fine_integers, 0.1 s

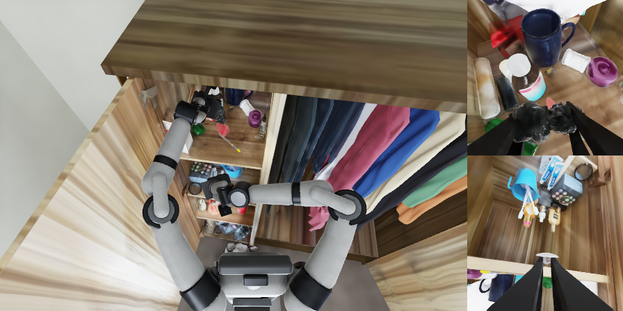R 336 118 -15, 67 9 -73, -27 96 -12, 9. L 583 121 151, 71 -34 -62, -50 -86 -11, 42. Camera -107 44 860, 54 1 -84, -1 -100 -2
33605,11788,-1464,-3814,23640,-201,852,58310,12078,15071,25949,-7764,13055,4163

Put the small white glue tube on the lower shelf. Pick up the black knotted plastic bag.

33509,11238,-5140,-3547,23874,-421,354,56342,11469,15383,25581,-8886,12789,3542
